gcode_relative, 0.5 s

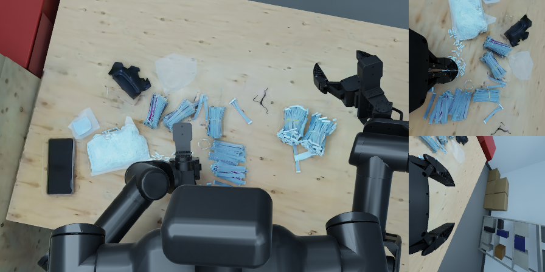R 482 -335 224, 79 22 -57, 27 -96 1, 105. L 249 65 26, 26 -1 -97, 0 -100 1, 2. Camera 87 19 1496, 16 -1 -99, -4 -100 0

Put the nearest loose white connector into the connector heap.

T2 G91 G1 X1.8 Y-0.6 Z-5.6 A0.0 B0.2 C0.0 S17.0
